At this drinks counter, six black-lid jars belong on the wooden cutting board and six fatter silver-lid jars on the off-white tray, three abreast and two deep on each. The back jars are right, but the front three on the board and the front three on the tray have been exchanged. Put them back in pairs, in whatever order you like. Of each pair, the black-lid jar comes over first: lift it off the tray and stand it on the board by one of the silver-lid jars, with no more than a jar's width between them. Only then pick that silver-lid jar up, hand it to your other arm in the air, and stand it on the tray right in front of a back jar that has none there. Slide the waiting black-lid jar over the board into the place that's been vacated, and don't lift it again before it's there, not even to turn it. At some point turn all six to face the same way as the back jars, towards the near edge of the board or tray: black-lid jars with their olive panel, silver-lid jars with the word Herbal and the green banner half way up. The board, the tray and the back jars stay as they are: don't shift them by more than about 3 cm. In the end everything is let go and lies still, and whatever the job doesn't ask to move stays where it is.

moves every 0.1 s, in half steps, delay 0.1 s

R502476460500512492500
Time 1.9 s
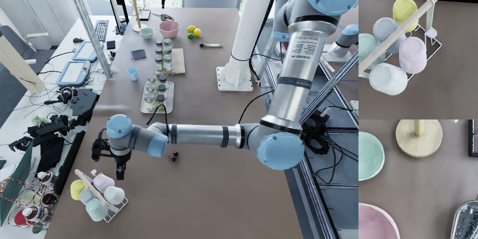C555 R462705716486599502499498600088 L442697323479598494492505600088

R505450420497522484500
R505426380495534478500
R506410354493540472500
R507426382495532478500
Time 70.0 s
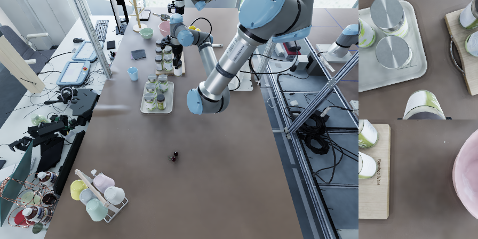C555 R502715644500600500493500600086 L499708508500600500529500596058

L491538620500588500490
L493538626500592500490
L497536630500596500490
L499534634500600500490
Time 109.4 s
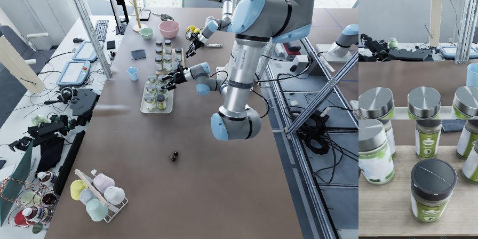C555 R516738579440580499497499600036 L471720477409542501502500600078

R504500506
R504500502
hold
hold
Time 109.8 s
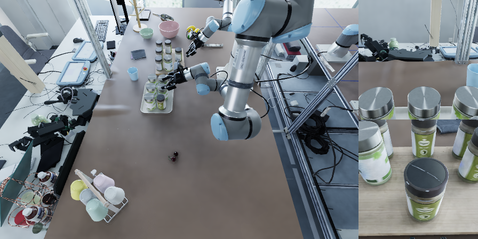C555 R517738580438579498497500600036 L471720477409542501502500600078

hold
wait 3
R490506500 L500502490499494486500
R480512499 L499502482501486474500
R472518497502502500500 L497502472502480462500
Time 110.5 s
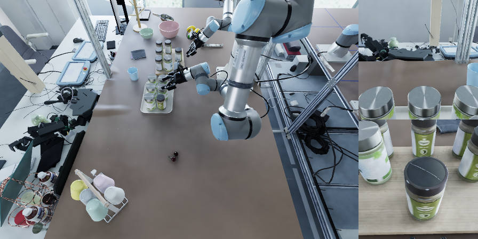C555 R517738580438579498497501600036 L472720476410544501501500600078

R464524497 L497500466502474454500
R462526496502504500500 L498500462504472450500
R462526496 L500500462506470448500
R460528496500504500500 L500500462508470448500
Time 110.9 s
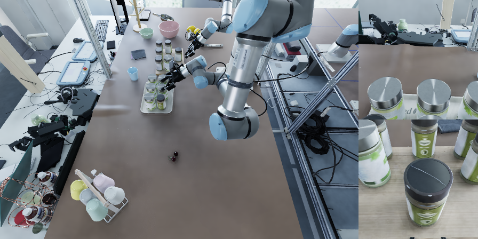C555 R513741579438579499498500600036 L471720473419559493492500600078

R460528498 L500500462510470448500
R458522498 L500500462510470448500
R456514500 L500500462512468447500
R454508500 L501498464514468447500
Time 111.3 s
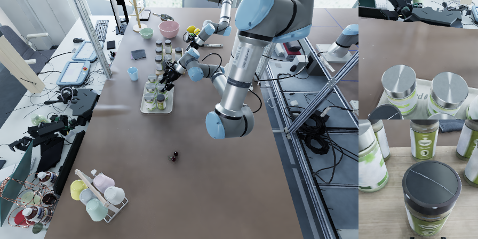C555 R509744579438579499499500600036 L471721468436575487480500598078

R452504502 L503498464516468449500
R452502502 L501492464518470449500
R452502502 L500488462518470449500
R452502502 L500482462520470449500
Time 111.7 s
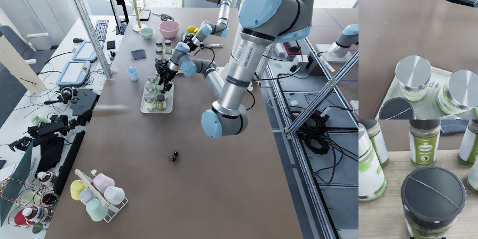C555 R504744579438579499500500600036 L471721464456588485467500594078

R452502502 L500478462522470451500
R450502502 L500474462524470451500
R450502502 L500474462524470453500
R450500502 L498472462526470453495
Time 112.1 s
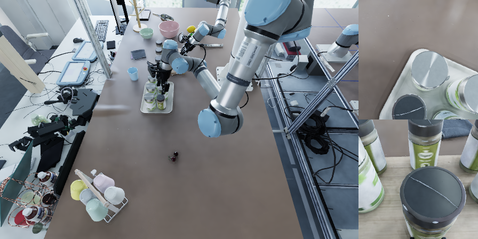C555 R498744579438579499500500600036 L472719460477597488456500590078

R450500502 L498472462528470455495
R450500502 L497478472523476465495
R452500502 L497484482515484477490
R452502502 L498490490509490486500
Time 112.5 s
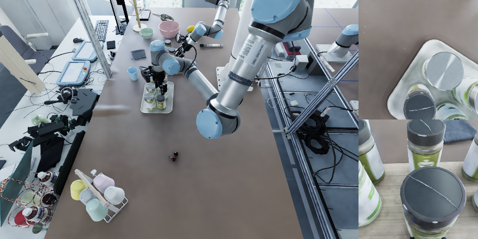C555 R493744579438579499500500600036 L472716456494600496446500584075

R452502502 L498494494504494494500
R458502504 L498498496
R464500503 L498498498500498498504
R474500503 L498500498500500500505
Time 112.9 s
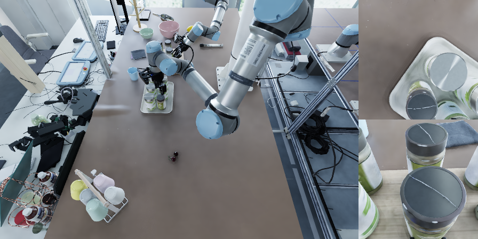C555 R488744579438579499500500600036 L472715455500600500443500582068

R480500503 L498500498500500500505
R496494502 L500500500500500500505
R510486502
R522480501
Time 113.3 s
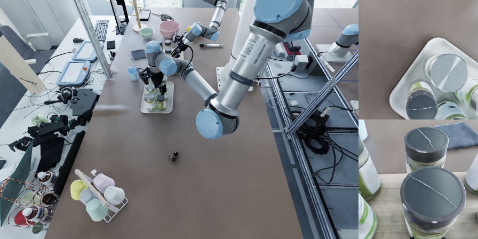C555 R486744579438579500500500600036 L472715454500600500442500582073

R530472501
R536472501
R538470500
R538470500
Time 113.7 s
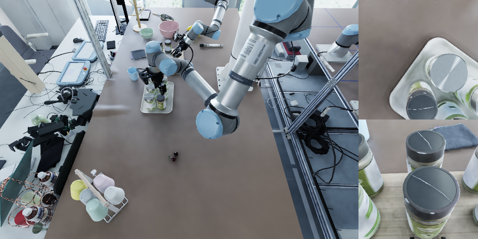C555 R488742579438579500500500600036 L472715454500600500442500582073

R536472501
R528474511500502494500
R523476521502502490500
R517476531501502486500
